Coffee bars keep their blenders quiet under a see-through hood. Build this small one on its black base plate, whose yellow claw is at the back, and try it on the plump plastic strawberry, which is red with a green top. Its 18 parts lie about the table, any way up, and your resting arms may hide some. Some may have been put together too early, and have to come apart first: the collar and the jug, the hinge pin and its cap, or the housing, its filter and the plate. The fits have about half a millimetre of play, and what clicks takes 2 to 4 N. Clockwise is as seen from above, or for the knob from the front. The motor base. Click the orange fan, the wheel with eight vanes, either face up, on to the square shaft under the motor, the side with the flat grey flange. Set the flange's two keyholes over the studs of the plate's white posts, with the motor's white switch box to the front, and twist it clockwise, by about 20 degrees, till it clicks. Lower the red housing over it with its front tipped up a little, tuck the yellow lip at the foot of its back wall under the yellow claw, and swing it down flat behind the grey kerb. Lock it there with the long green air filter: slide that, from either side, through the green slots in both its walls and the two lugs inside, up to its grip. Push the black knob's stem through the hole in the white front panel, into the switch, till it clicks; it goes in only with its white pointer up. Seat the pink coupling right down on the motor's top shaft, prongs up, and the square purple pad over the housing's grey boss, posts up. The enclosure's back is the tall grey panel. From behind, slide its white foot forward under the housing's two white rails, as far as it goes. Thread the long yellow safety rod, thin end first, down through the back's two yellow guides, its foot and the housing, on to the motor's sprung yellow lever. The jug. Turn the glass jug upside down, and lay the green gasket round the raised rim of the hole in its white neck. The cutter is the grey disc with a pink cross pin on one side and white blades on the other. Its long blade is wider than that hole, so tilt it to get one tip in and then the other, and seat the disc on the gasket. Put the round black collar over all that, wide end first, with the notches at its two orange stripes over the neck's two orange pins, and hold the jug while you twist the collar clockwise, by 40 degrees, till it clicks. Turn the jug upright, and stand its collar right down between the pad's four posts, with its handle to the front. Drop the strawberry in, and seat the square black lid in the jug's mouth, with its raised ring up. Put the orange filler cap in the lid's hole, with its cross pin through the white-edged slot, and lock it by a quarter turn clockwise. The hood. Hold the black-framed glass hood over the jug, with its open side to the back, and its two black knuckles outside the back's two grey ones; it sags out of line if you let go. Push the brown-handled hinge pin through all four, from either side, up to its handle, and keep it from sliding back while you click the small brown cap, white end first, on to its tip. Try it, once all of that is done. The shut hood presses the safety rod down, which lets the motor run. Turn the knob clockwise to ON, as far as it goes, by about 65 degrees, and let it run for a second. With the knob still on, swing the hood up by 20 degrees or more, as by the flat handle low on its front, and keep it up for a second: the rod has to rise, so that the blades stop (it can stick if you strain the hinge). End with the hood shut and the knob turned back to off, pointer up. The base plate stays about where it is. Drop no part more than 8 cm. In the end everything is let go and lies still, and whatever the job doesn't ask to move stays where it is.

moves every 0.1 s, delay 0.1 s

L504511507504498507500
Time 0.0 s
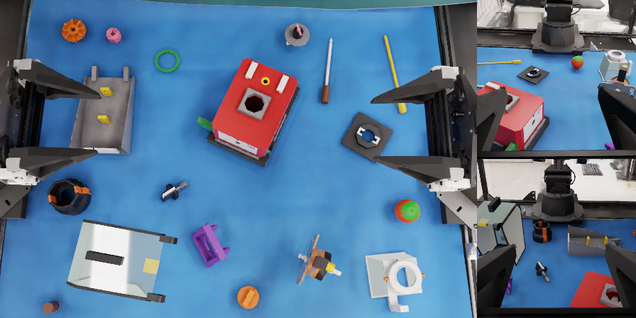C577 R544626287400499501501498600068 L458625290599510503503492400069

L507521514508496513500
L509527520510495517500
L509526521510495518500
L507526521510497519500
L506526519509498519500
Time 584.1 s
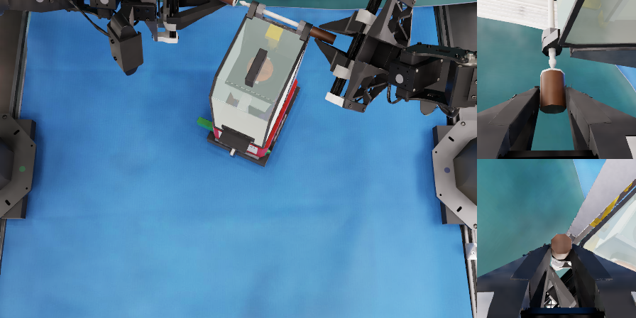C577 R530632325449562560466550420013 L499633340599513508490596473018

hold
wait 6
L501500500
L503500499
L504499499
L504500498
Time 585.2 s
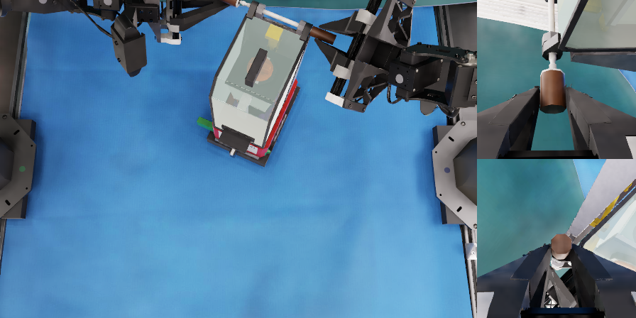C577 R530632325449562560466550420013 L500633339599513509490596473018

L504499498
L505500498
L505499498
L505500498
L505499498
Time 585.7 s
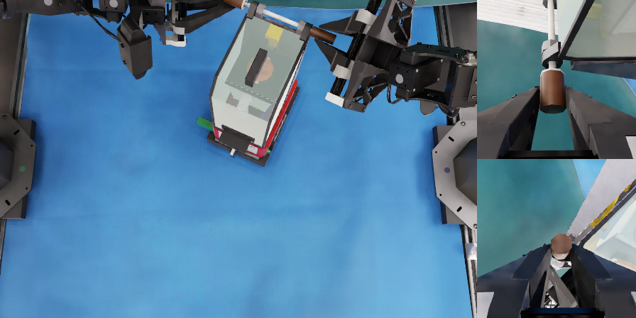C577 R530632325449562560466550420013 L502633339599513509490596473018

L504500498
L504500498
L505499498
L505499499
L505499498
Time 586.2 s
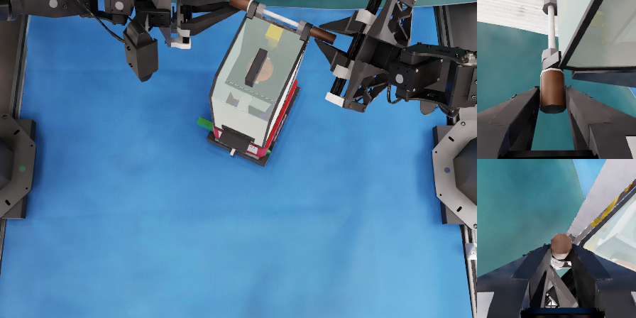C577 R530632325449562560466550420013 L504633338599513509490596473018

L503499498
L503499497
L502499497
L502499497
L502499496
L502499496
L502499497
L502499497
L502500497
R499500500500500500514 L502500497499501500514
R499501500500500499512 L502499496500501499512
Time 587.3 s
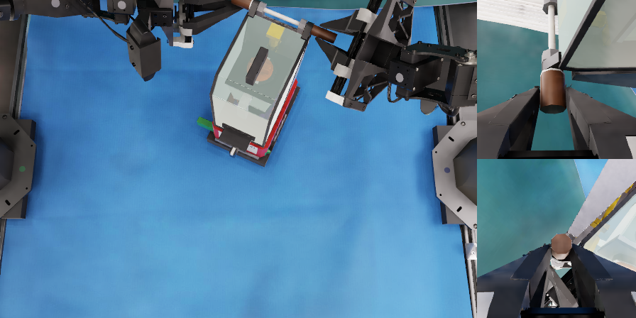C577 R531632326450562560466550420014 L504633338599513510490596473019

R499501499500500499509 L501500496499501500509
hold
L497500505
L497500505
L498499504
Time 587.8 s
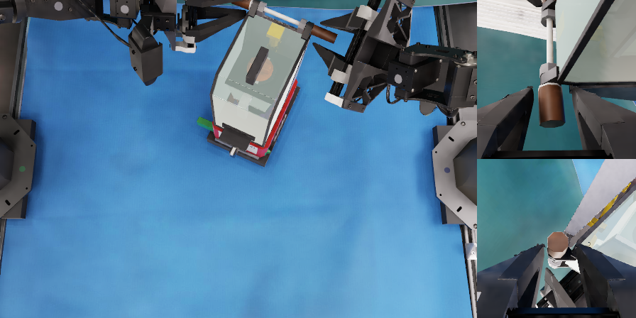C577 R530633325450562560466550420024 L506633336599513507490596472028

L498499504
L498499503
L499500502
hold
hold
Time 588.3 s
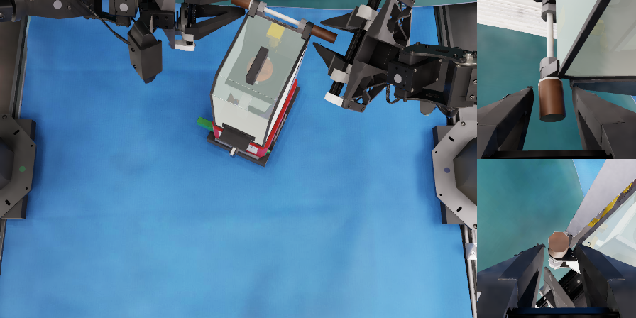C577 R530633326450562560466550420024 L505633337599513508490595472028

hold
R507492493 L485498499
R514484485 L470496498
R515481483 L466495497
R519482481 L464496493497500501500
R522484481 L463497488493500503500
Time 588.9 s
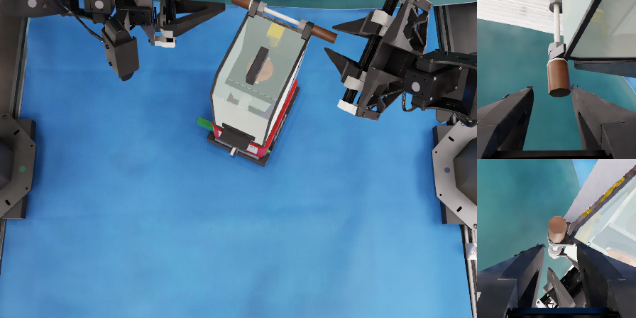C577 R534628321450563560467550420024 L496630337599512509491595472028

R523486481 L464499486492500504500
R528494482 L464502485490499505500
R534501482 L463505484488497507500
R534505484 L465506485489497507500
R536508487 L466508487488495507500
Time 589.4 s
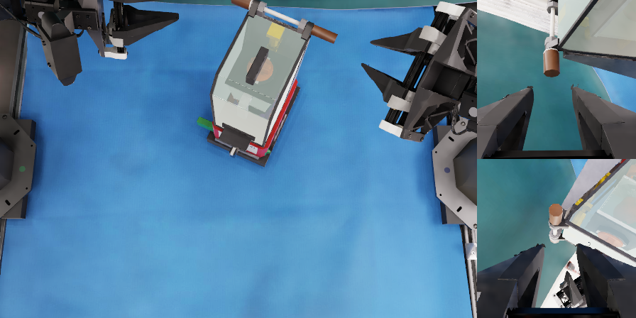C577 R545623312449562560466549420024 L480627331598518509487589457028

R539510489 L466511489486492508500
R531510493501501497500 L475511492490493506500
R525510497501501497500 L486506498490491503500
R523510499 L493503502487487501500
R516509501 L504498504486485498500
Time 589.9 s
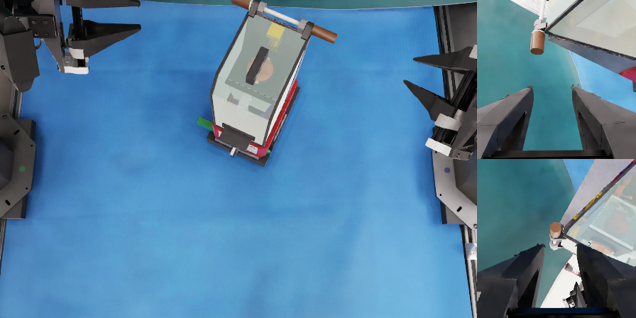C577 R558623307449562559466549420024 L469626328595525517490579439028

R508508500 L513494502487486496500
R503508502 L519493502486486495500
R502507502 L522490502485486494500
R501507502 L523491501485486495500
R501507502 L522494498484486496500
